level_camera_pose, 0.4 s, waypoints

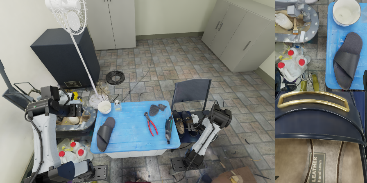R 480 1041 463, -9 88 46, 99 2 15, 86. L -383 582 349, -6 88 46, 99 1 10, 97. Camera 1090, -1 76 65, 100 2 0
R620760366491588546599502515086 L404646337494588546599501510097

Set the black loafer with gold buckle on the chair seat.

R621760367492588548599501515044 L404646337494588546599501510098
